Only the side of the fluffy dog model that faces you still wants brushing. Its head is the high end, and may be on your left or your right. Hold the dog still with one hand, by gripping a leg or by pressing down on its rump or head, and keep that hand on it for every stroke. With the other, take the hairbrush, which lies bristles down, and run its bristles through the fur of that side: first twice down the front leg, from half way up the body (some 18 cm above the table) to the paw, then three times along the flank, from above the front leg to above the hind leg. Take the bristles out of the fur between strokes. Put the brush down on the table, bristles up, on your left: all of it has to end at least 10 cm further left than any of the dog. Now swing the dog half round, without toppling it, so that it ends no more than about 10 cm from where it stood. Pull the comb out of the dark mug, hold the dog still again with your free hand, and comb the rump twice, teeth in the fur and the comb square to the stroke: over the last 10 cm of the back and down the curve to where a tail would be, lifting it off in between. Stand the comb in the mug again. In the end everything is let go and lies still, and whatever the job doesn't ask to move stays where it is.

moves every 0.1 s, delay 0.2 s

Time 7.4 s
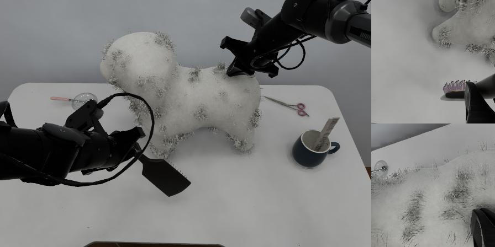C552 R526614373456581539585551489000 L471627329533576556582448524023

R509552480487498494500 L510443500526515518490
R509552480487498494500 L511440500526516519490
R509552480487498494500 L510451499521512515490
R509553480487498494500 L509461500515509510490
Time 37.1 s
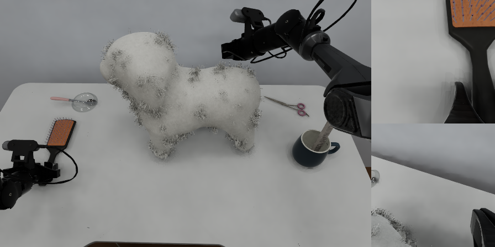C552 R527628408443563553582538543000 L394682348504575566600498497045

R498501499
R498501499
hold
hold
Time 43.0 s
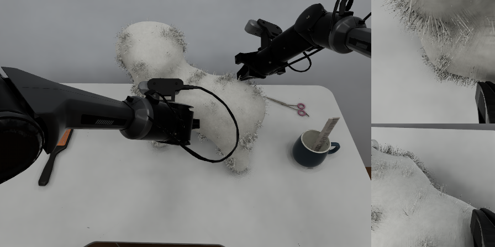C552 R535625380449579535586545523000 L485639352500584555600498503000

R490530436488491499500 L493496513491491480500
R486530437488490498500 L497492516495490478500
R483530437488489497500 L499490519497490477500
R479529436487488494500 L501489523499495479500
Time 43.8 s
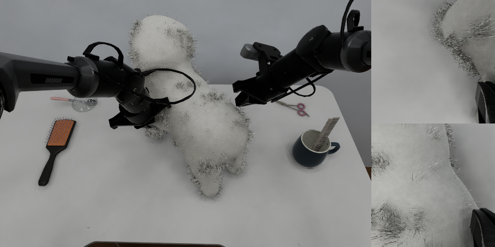C552 R530627357452583528587540529000 L474641356523592531591469525000

R470524439494494491500 L509487532505510479500
R468522443495494491500 L513486530505512482500
R467520446494493491500 L516486528505514485500
R467519450492491489500 L521487524504515489500
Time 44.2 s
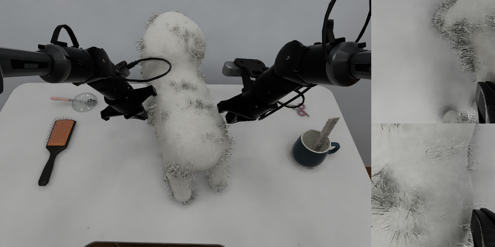C552 R523629346460588527590531532000 L471641364543587526586452518000

R468518454490490487500 L524488520504516491500
R469516459492493488500 L528489515504513490500
R469515463495495490500 L530490512504511487500
R469515469499498492500 L531489511503507486500
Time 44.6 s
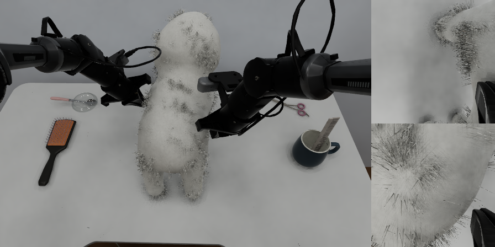C552 R514630338467592522590523537000 L472640372551583524584446505000

R468513475502500493500 L531488510502505486500
R468509483504502494500 L532486508501505490500
R468502491506503495500 L532484506500505493500
R470497501507505496500 L533482504500505495500
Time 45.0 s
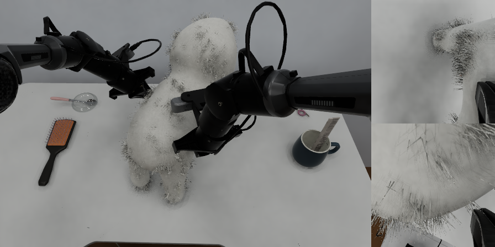C552 R504634327478596519592513538000 L478638378562575523578437498000

R472497505507507495500 L535482501499505496500
R475496510506507496500 L536485498498506497500
R477496513506506497500 L537488494498506497500
R479496516505504499500 L538492491497507497500
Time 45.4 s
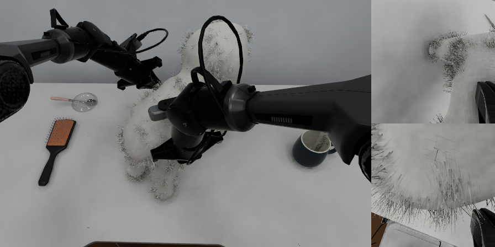C552 R497634327487596525594504533000 L483634383563573524576436495000

R480495518505502500500 L538494490497507497500
R479494523507501503500 L532494496500508499500
R478494527509500504500 L526494503502508500500
R475493533513500505500 L514492516507507502500
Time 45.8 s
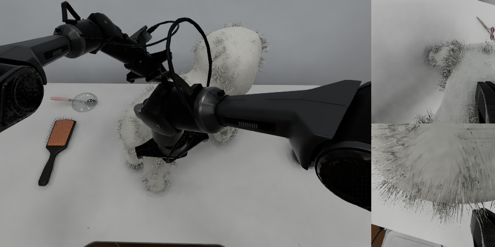C552 R490634329493596528596499528000 L490630386564573524576436491000

R473493537516501506500 L504490526511506504500
R470493541517501507500 L497469521515505509500
R468493544517501507500 L492448515518505513500
R470493541516501506500 L499430505523506517500
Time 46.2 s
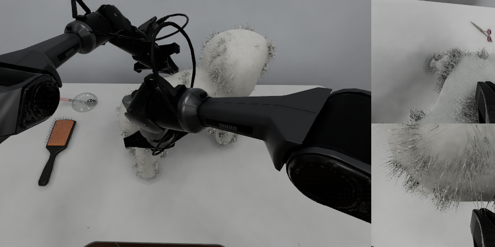C552 R484634337490592538596499527000 L493628391564573525577439481000

R474494536514500505500 L508416499528506520500
R486494518509500503500 L521415493531507522500
R495494502505500502500 L529422490532508522500
R505491482502498500500 L535432485532510523500
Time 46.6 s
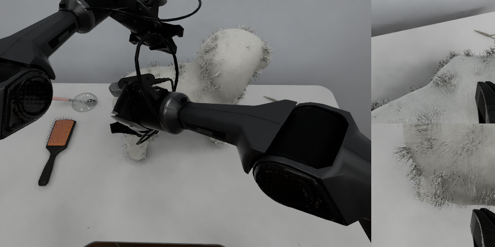C552 R475633349486584553597500525000 L493605392549577541585468459000

R511488468501497499500 L538437482532511523500
R532485471498489494514 L544444477532512522500
R550483481496482489509 L549449473531513521500
R566482491495476486510 L545461474526512517500
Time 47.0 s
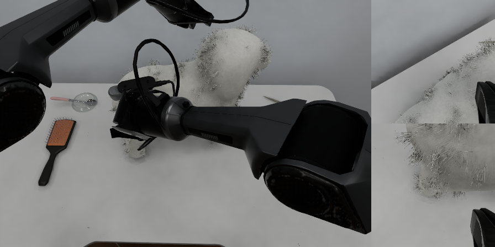C552 R478631343486584553596498527002 L504589387537573558582503444000

R574483496494475485500 L538471478520510513500
R576485497494474485509 L521482488512506506500
R575486497494474485507 L509488496507503501500
R575488499494473486511 L502491500504501498500
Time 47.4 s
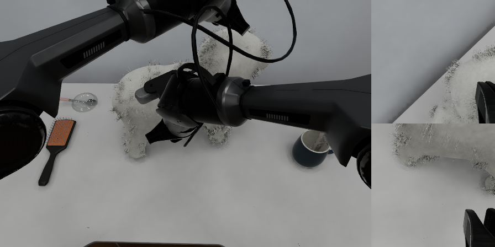C552 R502623339488590542584487553017 L519578378531563572569537438000

R577490501494473486508 L501491500503501498500
R579495503493472486511 L502490500502502497500
R579498505492472486507 L503490499502502497500
R578503508491472486509 L503492500502502498500
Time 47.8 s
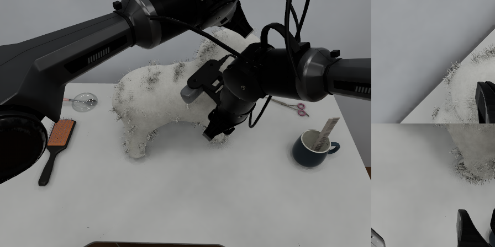C552 R523618341489594533565482574029 L519578378530562573569538439000

R577507510491472487507 L502496500
R575512513490472488500
R573514516490472489500
R571517519490472491500
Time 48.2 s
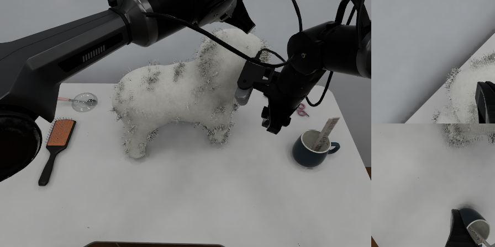C552 R549618345494598521537482591040 L520575378533559573569538439000

R571518519489471492500
R572519518489471493500
R572519516489471494500
R556516511492477496500
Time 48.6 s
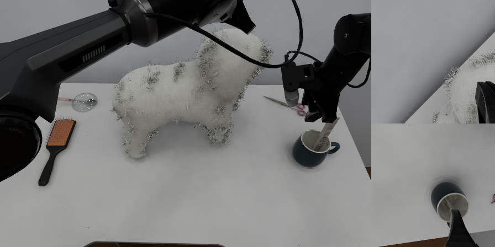C552 R575623354500600509501491600040 L520575378533560573569538438000

R540512506494483497500
R520507501496491499500
R509504498497495500500
R503503496497498500500
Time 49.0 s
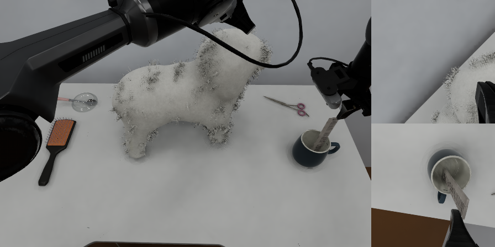C552 R590628358502600503479498598040 L520575378533560573569538438000

R502503496
R502503496
R501503496
R501502497
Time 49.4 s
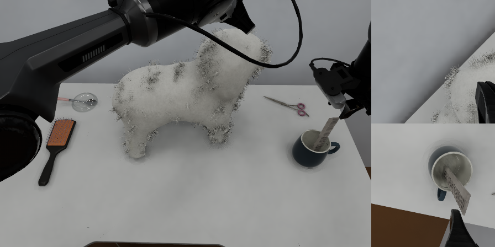C552 R591628358502600502478499597040 L520575378533560573569538438000

R502501497
R501501498
hold
hold
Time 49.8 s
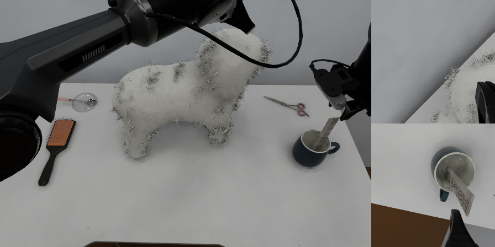C552 R591628358502600500477500597040 L520575378533560573569538438000

hold
R500504500500501500500 L501504501
R501506500501502500500 L504507503
R501517502501504500500 L509517506
R502527503502505500500 L514528509500501500500
R502534504502504500500 L514535510499501501500
R502536504502503499500 L512537508498500501500
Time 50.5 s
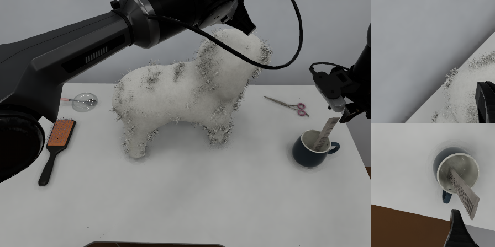C552 R591632357502600499479501598040 L521579379533560573569538438000

R502526504502502499473 L505537504496499503500
R501516504502501499473 L501536501495498503500
R500507503502500500473 L498537498494498504500
R500502503502500500486 L497538497494498504500
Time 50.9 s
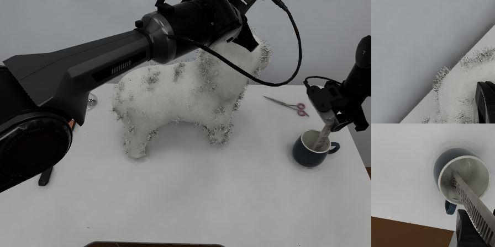C552 R591641357502600499482501598022 L524588380533562571568537437000

R500501502 L496540497493498505500
R500501502 L495542496493498505500
R500501502 L495541496493498505500
L495540496493498505500
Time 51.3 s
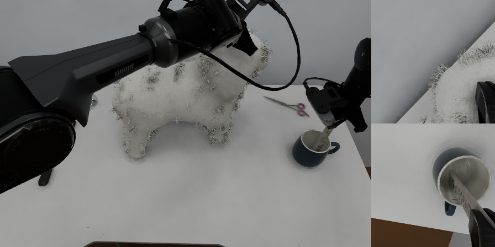C552 R591642357502600500482501598003 L524590380533562571568536437000

L495540496493497506500
L495540496492497506500
L495540496492497506500
L495539496493498506500
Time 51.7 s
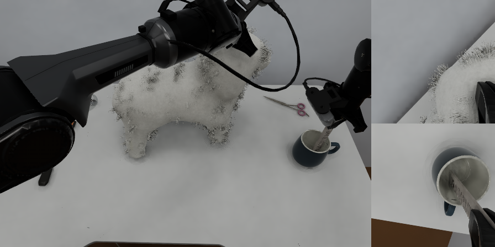C552 R591642357502600500482500598003 L524590380533562571568536437000

L496537497493498505500
L496537497493498505500
L495537496493498506500
L495537497493498506500
R499495500 L495537497493498506500
